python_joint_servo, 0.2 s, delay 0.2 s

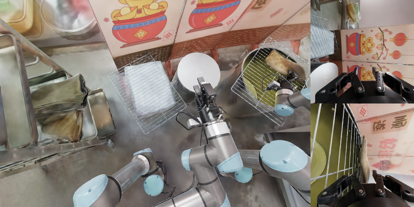R joints 43 -83 99 1 80 -93, 573 -635 519, 77 -58 -27, 22 -17 96, 54. L joints 16 -115 112 -131 -16 44, 469 63 785, 98 8 -20, 20 4 98, 55. Camera 293 288 1302, 21 -8 -97, -11 -99 6
right.servo_j([0.743, -1.454, 1.719, 0.019, 1.395, -1.621])
right.gripper.move(0.054)
left.servo_j([0.281, -2.007, 1.963, -2.289, -0.283, 0.767])
left.gripper.move(0.055)

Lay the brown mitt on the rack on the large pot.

right.servo_j([0.734, -1.500, 1.748, 0.035, 1.386, -1.623])
right.gripper.move(0.068)
left.servo_j([0.309, -1.974, 1.941, -2.338, -0.268, 0.810])
